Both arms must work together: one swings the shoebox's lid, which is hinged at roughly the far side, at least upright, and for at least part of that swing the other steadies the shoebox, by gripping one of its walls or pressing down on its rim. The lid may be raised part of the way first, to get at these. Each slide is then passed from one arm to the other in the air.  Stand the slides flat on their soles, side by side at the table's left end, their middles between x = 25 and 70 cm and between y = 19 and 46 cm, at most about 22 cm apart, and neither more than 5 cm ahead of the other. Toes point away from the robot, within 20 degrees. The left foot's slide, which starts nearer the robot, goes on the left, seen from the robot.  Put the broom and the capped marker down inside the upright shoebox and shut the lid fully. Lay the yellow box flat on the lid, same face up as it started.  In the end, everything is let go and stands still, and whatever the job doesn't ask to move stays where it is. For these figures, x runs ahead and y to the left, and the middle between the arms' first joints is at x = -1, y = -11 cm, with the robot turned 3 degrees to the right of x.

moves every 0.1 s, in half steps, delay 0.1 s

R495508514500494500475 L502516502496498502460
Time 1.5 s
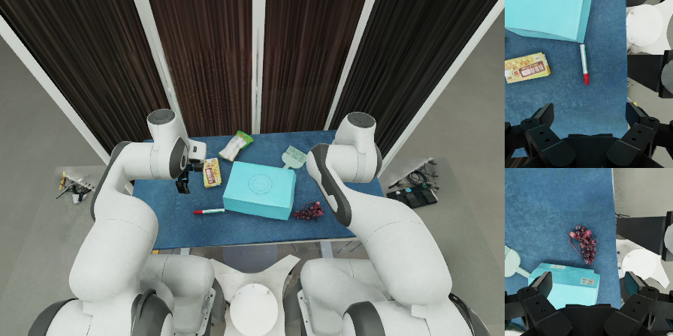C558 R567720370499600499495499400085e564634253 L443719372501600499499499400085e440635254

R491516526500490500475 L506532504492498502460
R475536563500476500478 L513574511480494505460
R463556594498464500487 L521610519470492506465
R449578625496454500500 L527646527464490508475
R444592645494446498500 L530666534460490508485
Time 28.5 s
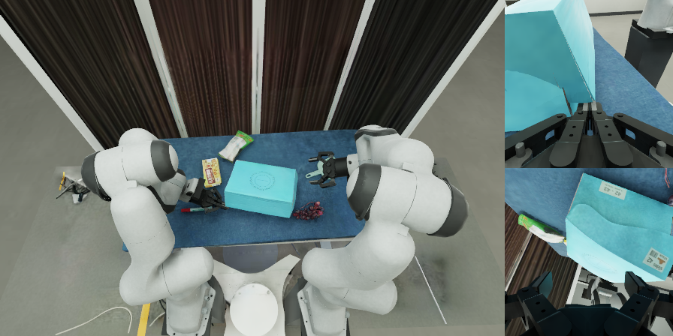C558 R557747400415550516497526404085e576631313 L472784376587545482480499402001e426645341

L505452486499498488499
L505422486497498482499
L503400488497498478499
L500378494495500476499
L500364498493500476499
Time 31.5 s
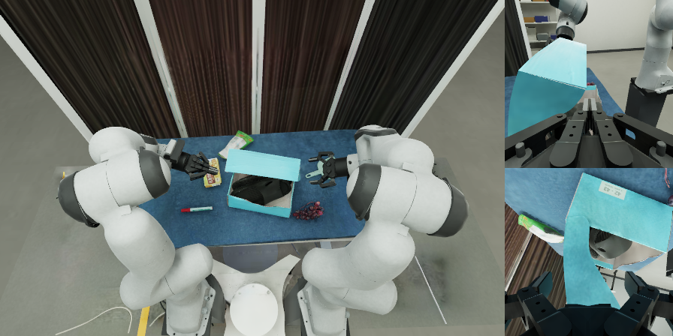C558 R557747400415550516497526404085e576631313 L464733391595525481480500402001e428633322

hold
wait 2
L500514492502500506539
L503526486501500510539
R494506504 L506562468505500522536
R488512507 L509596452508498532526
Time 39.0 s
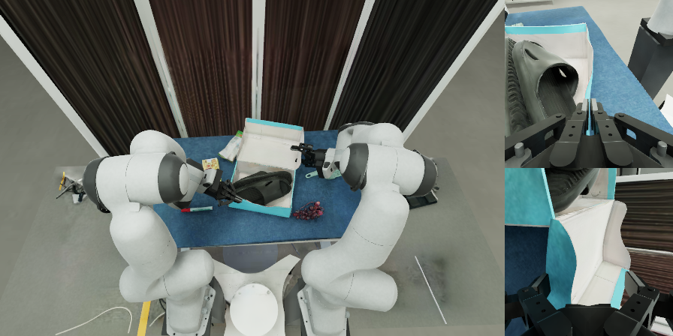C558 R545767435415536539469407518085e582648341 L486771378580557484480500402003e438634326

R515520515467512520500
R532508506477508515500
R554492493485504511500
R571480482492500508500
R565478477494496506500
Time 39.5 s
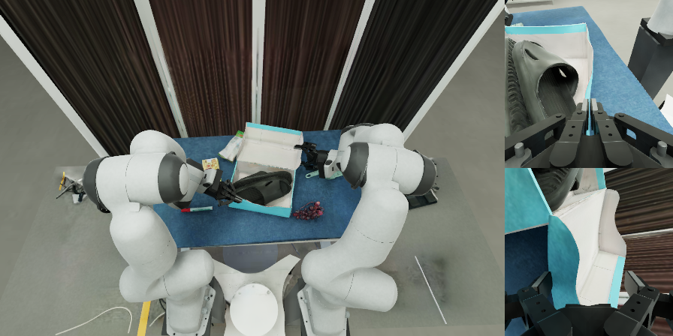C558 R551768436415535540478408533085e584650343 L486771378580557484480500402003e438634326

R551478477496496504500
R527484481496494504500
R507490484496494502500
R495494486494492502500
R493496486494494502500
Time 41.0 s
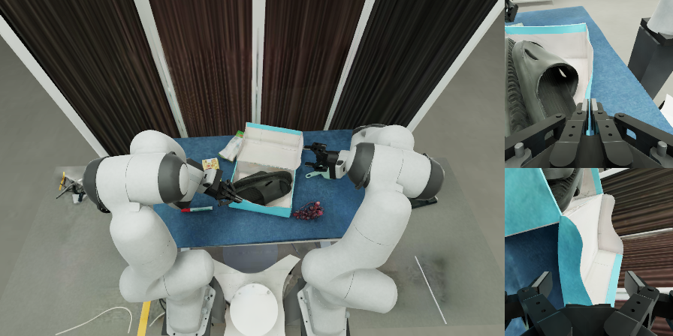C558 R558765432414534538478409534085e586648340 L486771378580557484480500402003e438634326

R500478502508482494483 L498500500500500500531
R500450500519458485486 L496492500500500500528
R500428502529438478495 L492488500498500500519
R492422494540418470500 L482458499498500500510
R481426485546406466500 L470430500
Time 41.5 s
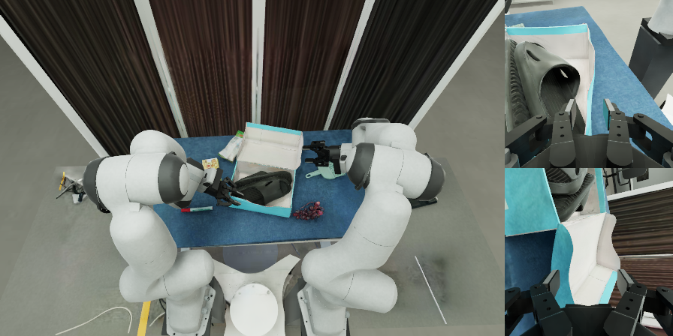C558 R557758430410538520466408521068e585647340 L486771379580558484480500402034e438634324

R462450466550396463500 L447400513510508501500
R449474451552388463500 L429382524520516503500
R437490443554384463500 L403386551542530506500
R431496436554382465500 L386398572558542509500
R430502432556380467500 L375414591569554512500
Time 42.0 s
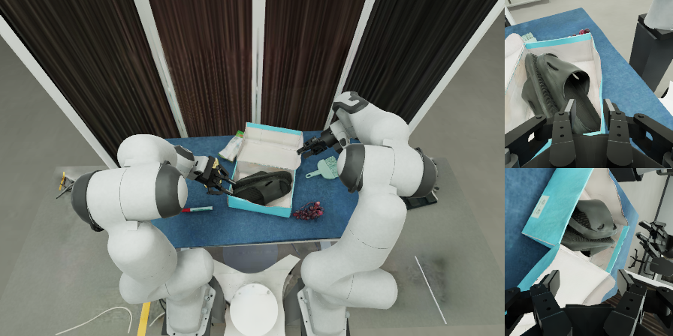C558 R549750420429564471449425458068e576644337 L474753389575564487470517406034e438629314

R428506428556380467500 L370428601575560514500
R426522424556380465500 L368438605569560516500
R420536416558378465500 L368444607563558517500
R419550408556380467500 L368448609553554521500
R419558404554382469500 L368454611547550523500
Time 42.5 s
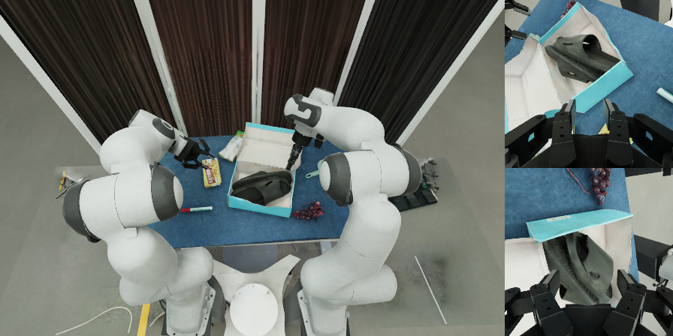C558 R536752407473586457481452415068e565638331 L453740409564577497441546433034e437629311

R438562419543404476500 L385468596535542520500
R456566434535424484500 L404480579527534515500
R482564461522452493500 L433498546514524509500
R499564482514472499500 L457512522506518504500
R504552496508486504500 L474518503500514502500
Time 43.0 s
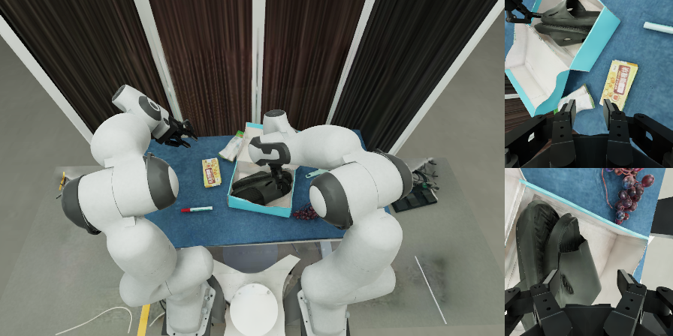C558 R525764394508596472522471407068e557634321 L437731427554584505425550458034e433631316

R502544504506492506500 L480520493496510500500
R498534506504494506500 L483518489496508500500
R496528506504494504500 L483516487496508500500
R498520496504494504500 L483516487496508500500
R499516484502494504500 L485512487496506500500
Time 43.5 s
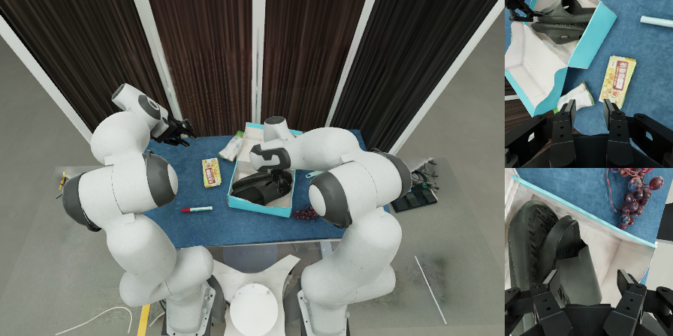C558 R526767393509596474523473407068e557634321 L435732427553585504423550460034e433631318

R504514468502494506500 L488508491
R506512454502494506500 L494504496
R509512442502494506500
R512512433500496506500
R510514428500496506500
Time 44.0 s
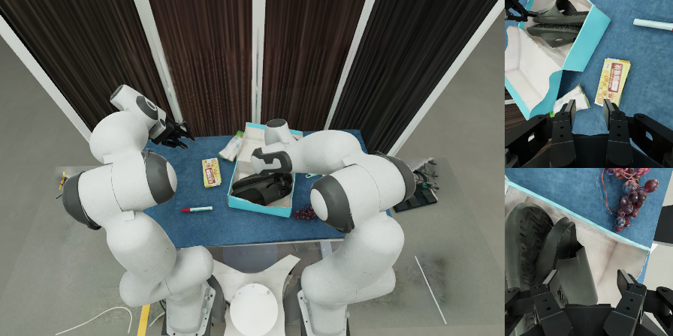C558 R528767390509596475524474407068e557632318 L434734426553584502423550461034e432632319

R508516426500496506500
R506514432500496508500
R503514438500496508500
R501510452500498508500
R496508466500498508500
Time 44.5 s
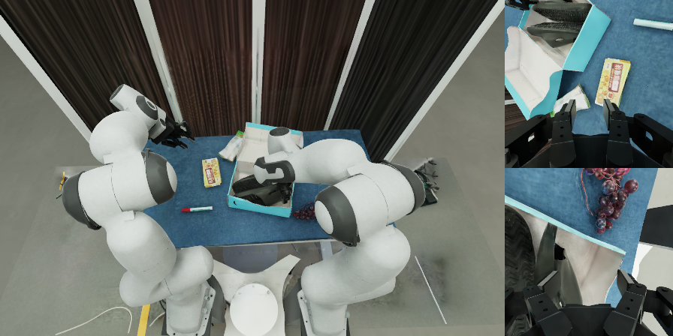C558 R531767380510596475524473407068e558630311 L434733426554584502423550461034e432632319

R493500478502498508500
R493496484502496508500
R488484491502496508500
R486474497502498508500
R481470513508500508500
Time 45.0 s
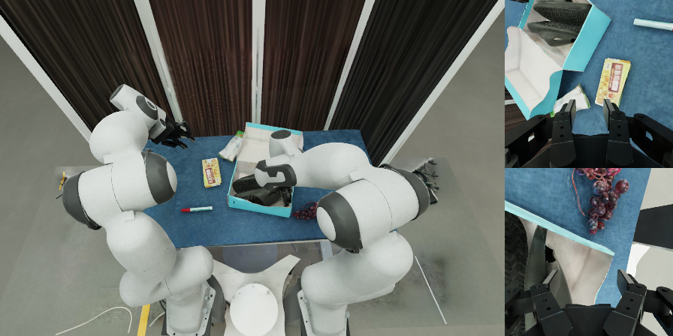C558 R532766378510596475524473407068e558629308 L434733426554584502423550461034e432632319

R478470529514502509500
R471486551524504509500
R464500570532508510500
R467512564532508510500
R471520553526506507500
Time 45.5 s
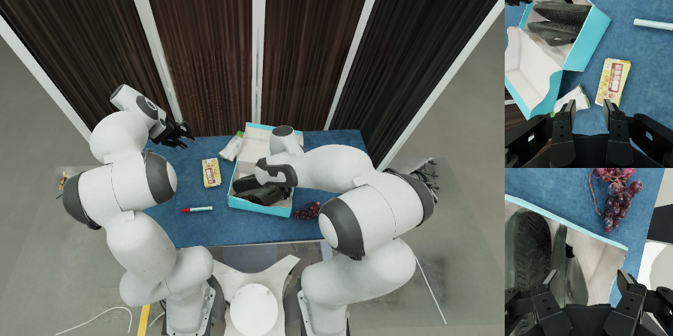C558 R529761385506599486522485404068e559628305 L434733426554584502423550461034e432632319

R480522531516504505500
R485522515510502503500
R487518509
R488516505
R488514505
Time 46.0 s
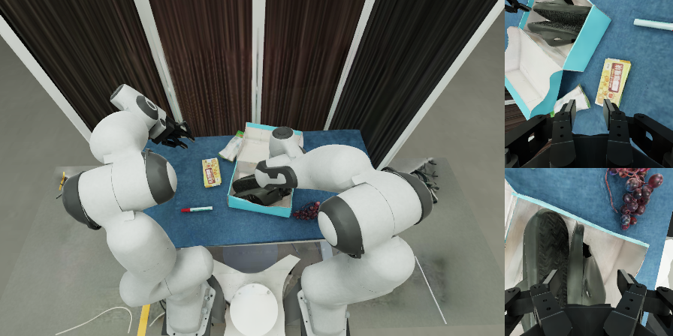C558 R528762390505600494520493402068e558628306 L434733426554584502423550461034e432632319

R488514505
R492514504
R496510504
R502506504
R504500504
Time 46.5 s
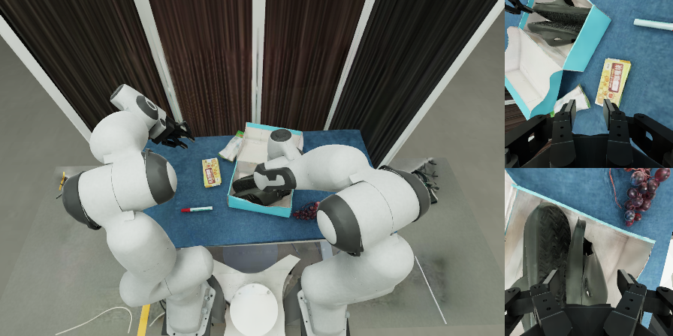C558 R526764390504600495520495402068e558629307 L434733426554584502423550461034e432632319

R504498502
hold
hold
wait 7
R498506502504500500500
R496516504506500498500
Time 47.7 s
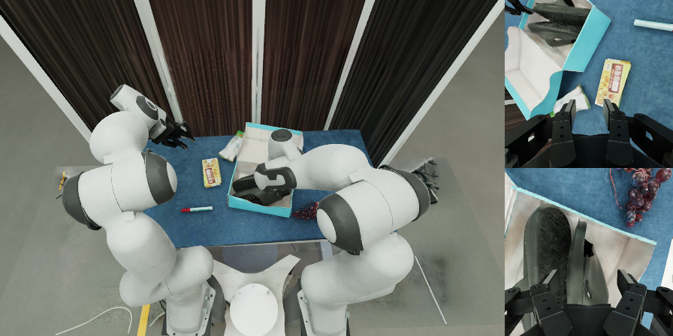C558 R526764390504600496520495402068e558629308 L434733425554584502423550461034e432632319

R496538504510502497500
R494560500512504497500
R496574496508504498500
R496578494
R498568494
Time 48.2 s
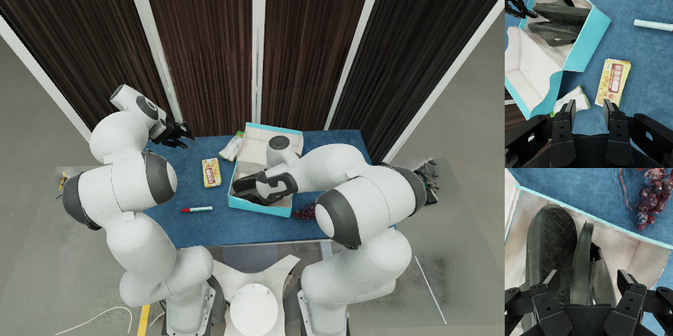C558 R526770392506600503521501402068e558630311 L434733425554584502423550461034e432632319

R500558498
R502544502
R502534502
R502524502
R500516502
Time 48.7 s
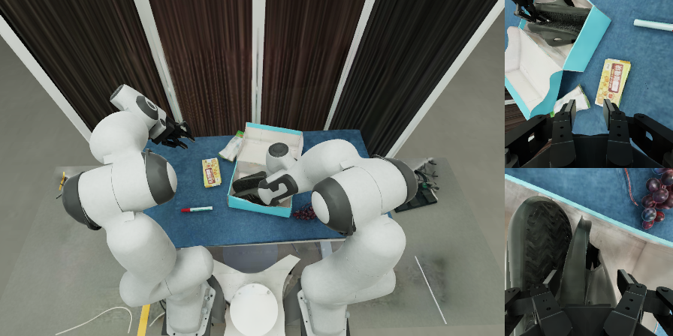C558 R526778391505600502521501402068e557632318 L434733426553585502423550461034e432632319

R500512502
R500510504
R500510502
R500510502
R500510502
R498508502
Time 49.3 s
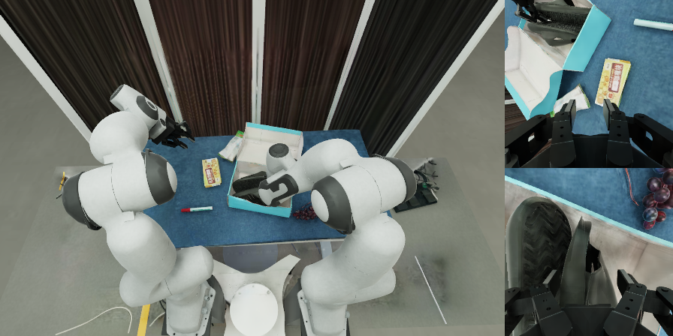C558 R526779391505600503520501402068e557632318 L434733426553585502423550461034e432632319

R496504502
R496502502
hold
hold
hold
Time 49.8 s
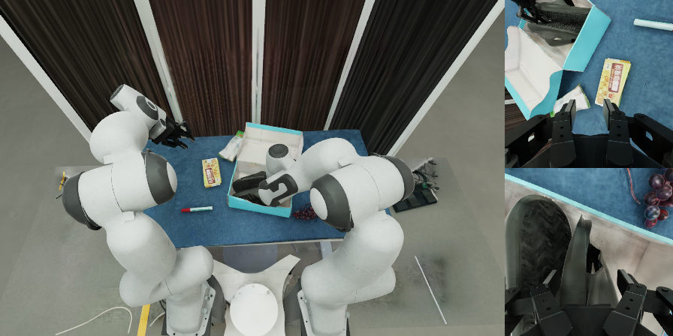C558 R526780391505600502519501402068e557633320 L434733426553585502423550461034e432632319

hold
hold
R502498498500500498460
R502498498500500498460
R500498498500500500460
R500498498498500500460
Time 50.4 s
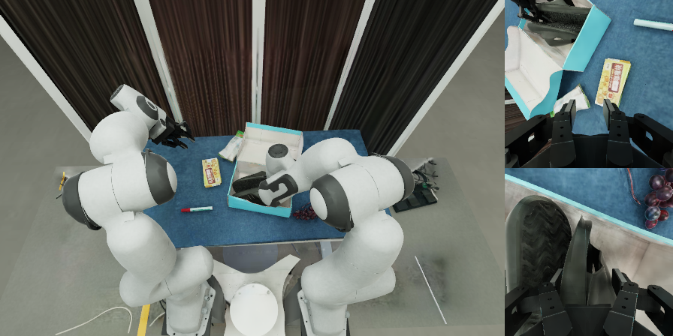C558 R526780391506600502519501402048e557633320 L434733426553585502423550461034e432632319

R498498500500500500460
R498498500500500500460
R498498500500500500460
R498498500500500500460
hold
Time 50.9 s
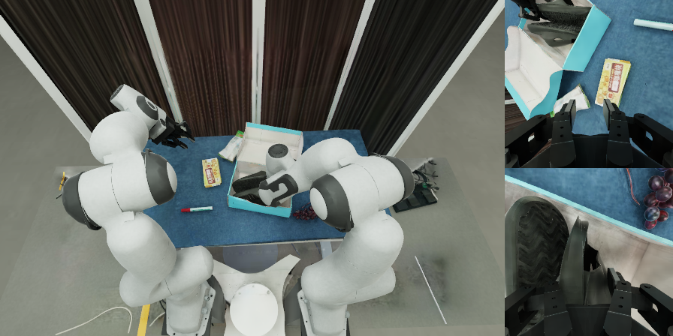C558 R526780391506600502519501402044e557633319 L434733426553585502423550461034e432632319

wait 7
R500492500
R500486500
R500466502
R500448504
R502414508
R501388512
R503362514
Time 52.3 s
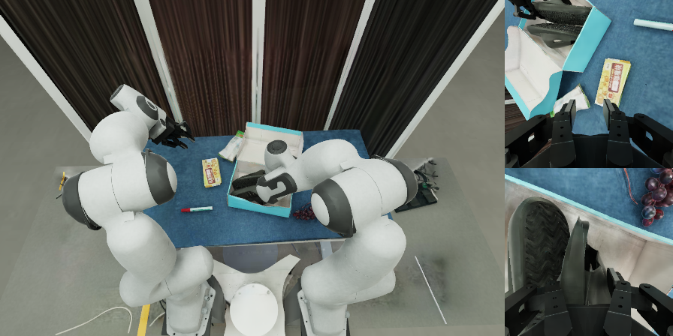C558 R525774393506600502518501402044e557631315 L434733426553585502423550461034e432632319

R503346512498498502490
R497360512488510503490
R491378514480522505490
R479420521462540508490
R468458530449558513490
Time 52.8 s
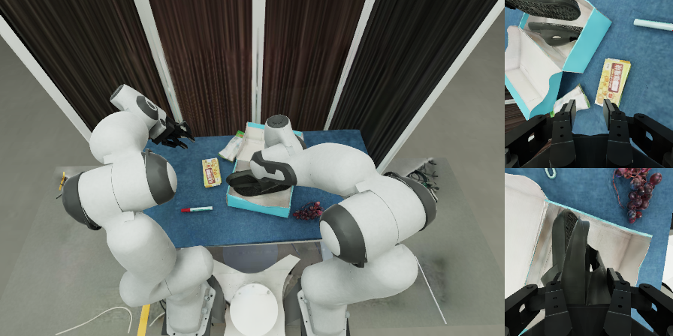C558 R523747396505600495508495401043e559628305 L434733426553585502423550461034e432632319

R460486544437572517490 L504500500
R455504556433578520490 L508500500
R449512563431580524490 L530500502
R442512567430580528490 L550502501
R434506567434580535490 L580504502
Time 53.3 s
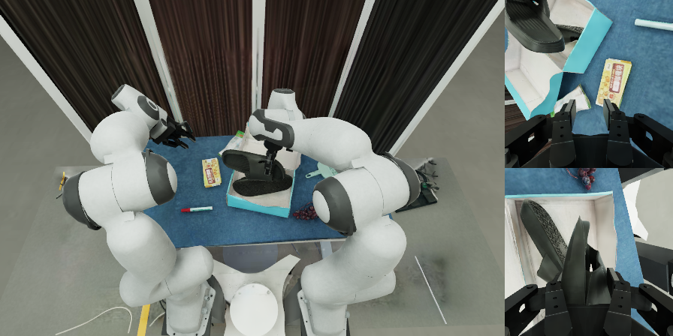C558 R514743401482590461466457416043e559634321 L436734426553585501422549461034e433631319

R430500566438580539490 L602504501
R428494566442580545490 L616504502
R428490564447578549490 L622504501
R439488557455568546490 L614502500
R449488549464558542490 L606502500
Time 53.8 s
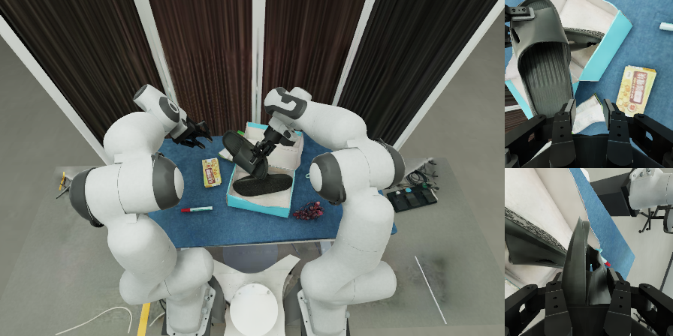C558 R499744411438564454450423460043e561643337 L457735427553585501422549461034e436631318

R466488534476540531490 L580500498
R481488523485526521490 L558498499
R493490514493514512490 L530498498
R500492508498508508490 L514496499
R502492506498506506490 L506496500
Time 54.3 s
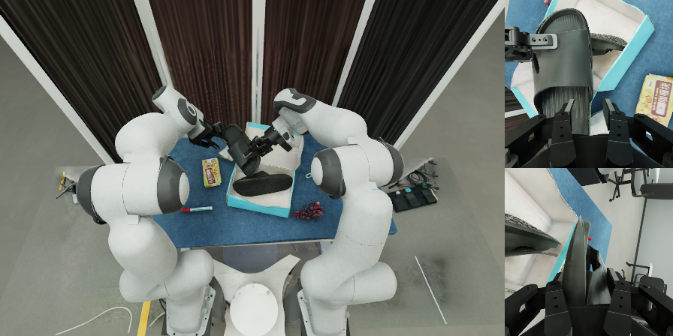C558 R495743415425552459454415476043e563646341 L467736427553585501422549461034e439631318

R504494506500506506490 L504494500
R506494506500506506490 L504494500
R508498506500506504490 L504494500
R506500502 L504496498
L502498498
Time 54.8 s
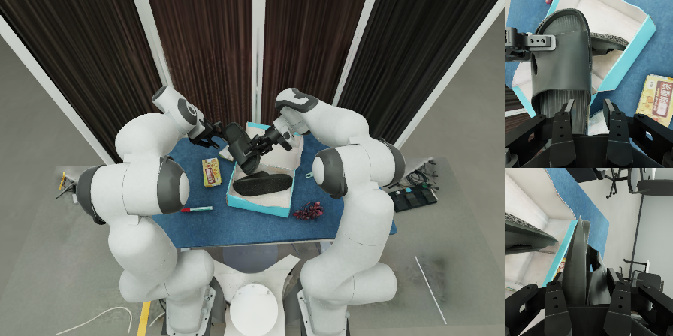C558 R495742416423550461455413478043e564646341 L468735427553585502422550461034e439631318

hold
R496502498
hold
hold
hold
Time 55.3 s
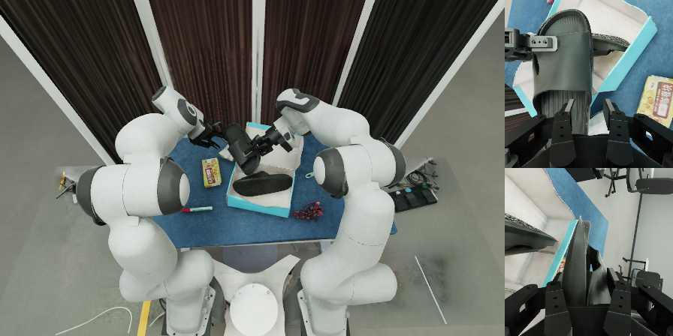C558 R495742416422550461455413478043e564646341 L468735427553585502423550461034e439631317

hold
hold
hold
L504506502
L506512502502502498500
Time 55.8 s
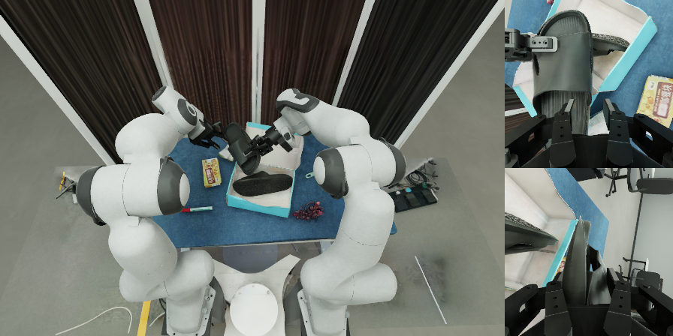C558 R495742416422550461455413478043e564646341 L468735427553585502423550461034e439631318

L514528503504504498500
L522544505508506496500
L528556505508506496500
L534564508506506496500
L534562508504506498500
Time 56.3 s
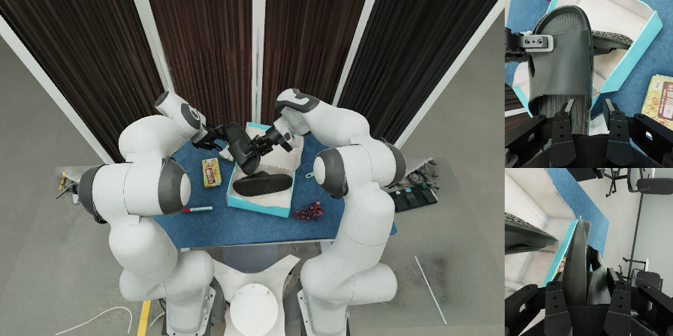C558 R495742416422550461455413478043e564646341 L471741426554584504423552462034e440631319

L532556510502506498500
L525542511
L519530511
L513518511
L509512511
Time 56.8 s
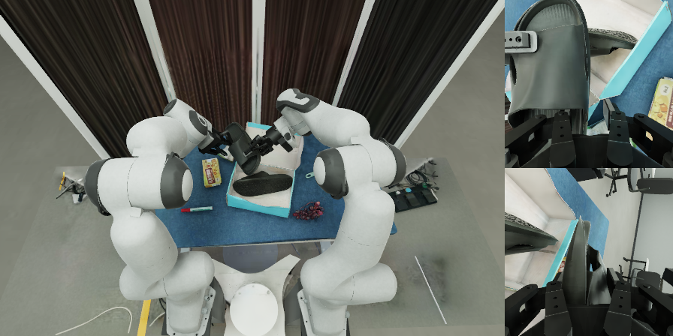C558 R495742416422550462455413478043e564645341 L475748426554584504423552463034e440633323

L507508510
L507506510
L507506510
L507506510
L505506510
L503504510
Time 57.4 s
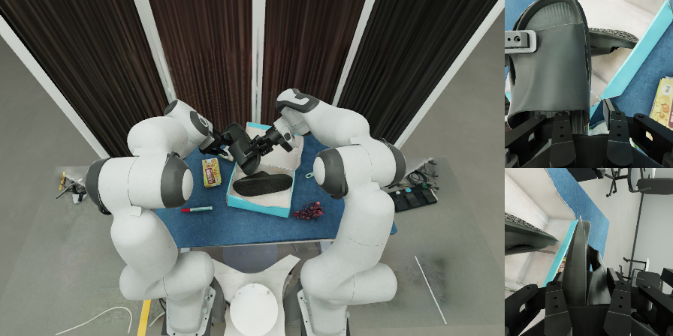C558 R495742415423550461455414478043e564645341 L475749427554584504422552464034e440633323

L502502508
L502500508
L500498506
L498496504
hold
